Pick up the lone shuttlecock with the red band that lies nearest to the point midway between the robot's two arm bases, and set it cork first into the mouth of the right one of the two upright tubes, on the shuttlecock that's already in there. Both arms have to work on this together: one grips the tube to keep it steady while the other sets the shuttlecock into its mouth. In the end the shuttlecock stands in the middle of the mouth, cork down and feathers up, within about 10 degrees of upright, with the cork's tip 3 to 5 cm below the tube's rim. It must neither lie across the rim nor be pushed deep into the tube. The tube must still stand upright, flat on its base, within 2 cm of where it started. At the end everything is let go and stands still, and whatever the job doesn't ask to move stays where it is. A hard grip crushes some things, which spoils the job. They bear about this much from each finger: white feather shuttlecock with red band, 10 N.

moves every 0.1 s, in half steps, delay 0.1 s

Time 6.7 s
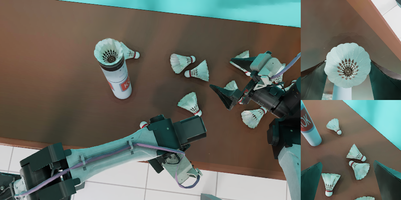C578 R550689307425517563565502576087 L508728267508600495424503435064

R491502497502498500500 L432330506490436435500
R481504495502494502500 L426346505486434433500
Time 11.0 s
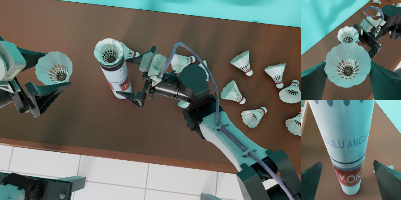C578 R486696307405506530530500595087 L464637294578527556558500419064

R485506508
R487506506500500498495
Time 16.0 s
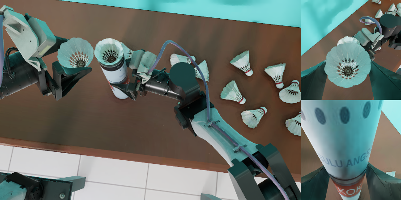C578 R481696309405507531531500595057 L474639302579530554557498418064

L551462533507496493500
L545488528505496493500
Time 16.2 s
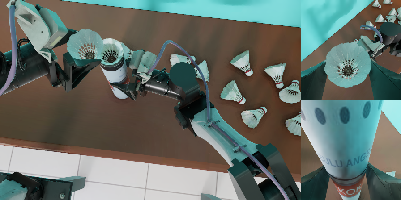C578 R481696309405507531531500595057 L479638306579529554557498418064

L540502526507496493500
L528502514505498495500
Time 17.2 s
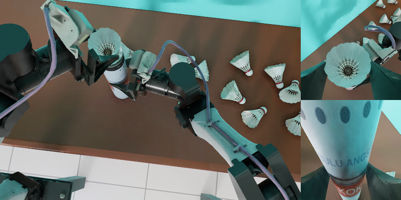C578 R481696309405507531531500595057 L485650311578528556558498419064

L502494490
L503494491
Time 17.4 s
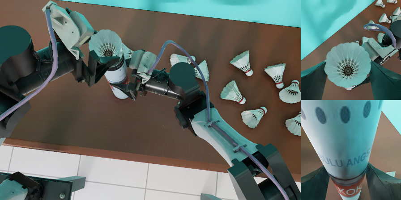C578 R481696309405507531531500595057 L485652311579528555558497419064

L503496491506500497500
L503498491
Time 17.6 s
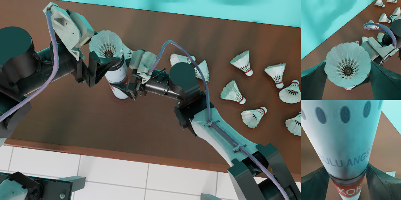C578 R481696309405507531531499595057 L485652310579527555558497419064

L501496492
L503496491
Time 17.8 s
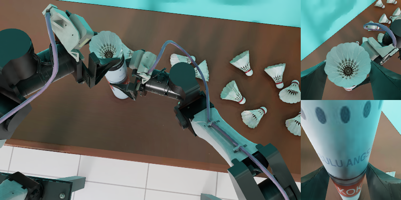C578 R481696309405507531531499595057 L485652310579526555558498419064

L503496493
L503496493
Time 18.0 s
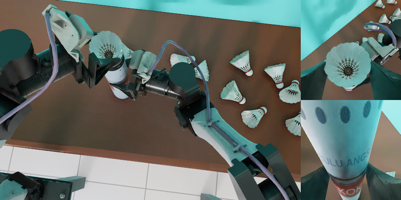C578 R481696309405507531531499595057 L485652310579526555558498418064

L503496493
L503496493
L503496493
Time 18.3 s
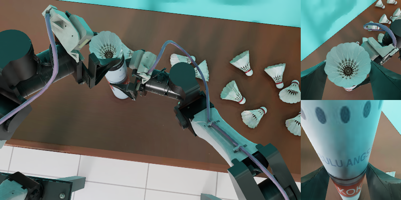C578 R481696309405507530531499595057 L485652310579526556558498419064

L501496494
L501496496
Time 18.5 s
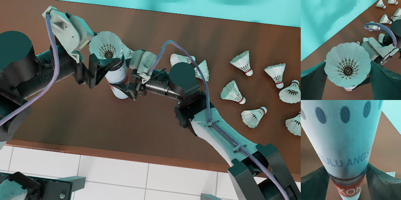C578 R481696309405507530530499595057 L485652310578526556559499419064

L501496496
L502496498
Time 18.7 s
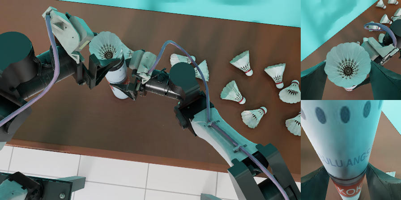C578 R481696309405507530530499595057 L485652310578526557559499419064

L502496498
L502496498
L502496498
L502496498
L502496498
L502496498
L502496498
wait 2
L500498498500500498524
L500498498500500498524
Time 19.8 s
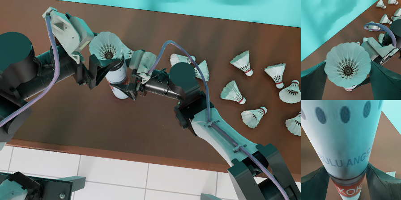C578 R481696309405507530530499595057 L485652310578526557559499419068

L498498498500500500514
hold
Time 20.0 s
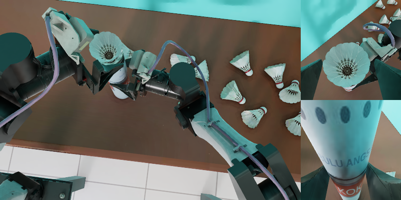C578 R481696309405507530530499595057 L485652309579525556558499419087

L491498497
L485496492
R500500500500500500531 L467490481
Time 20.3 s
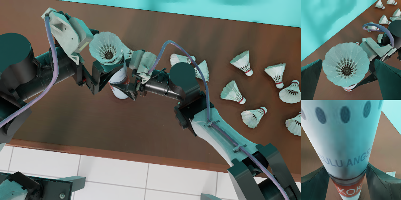C578 R481696309405507530530499595057 L485651309579525556558499419087

R500500500500500500531 L451484471
R498492500502500502518 L436472465
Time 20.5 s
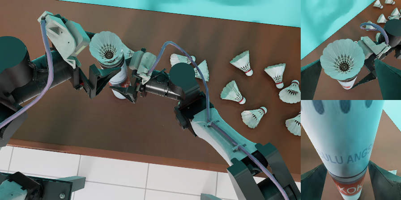C578 R481699308405508530530501595078 L483650306579525555558498418087

R496476503507500503500 L430466462
R512472498507500503500 L438458467
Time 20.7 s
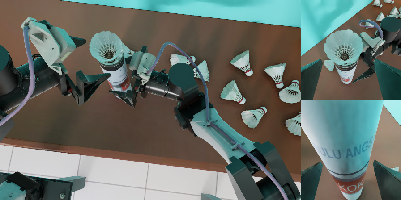C578 R481700308405509530530502595087 L477649302579527556559496419087

R527470494507500503500 L447442471508502499500
R562468479507500503500 L463440481510502499500
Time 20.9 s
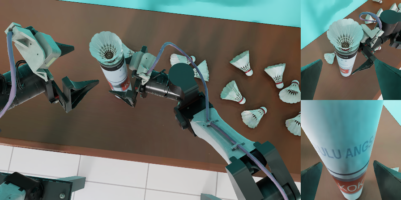C578 R481701308405510530531502595087 L472648299578528556559495420087

R591456470509500505500 L474450488510502499500
R583448472511496504500 L485466496510502499500
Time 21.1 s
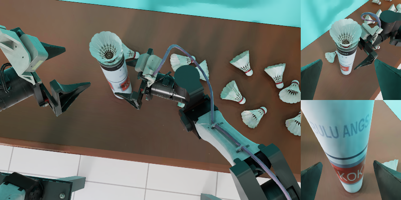C578 R487702307406511532533504594087 L470644297579527556559495419087

R559448473513494506500 L488478502508500501500
R527462478511492504500 L490482503506500501500
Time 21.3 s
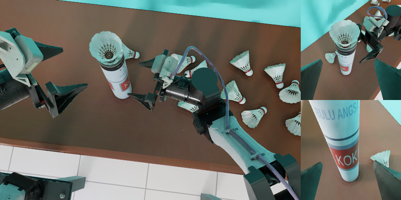C578 R495699306406510534534503594087 L469643297579526555558495419087

R509472480509492503500 L491482505506498501500
R502472488509492503500 L491480505506498501500
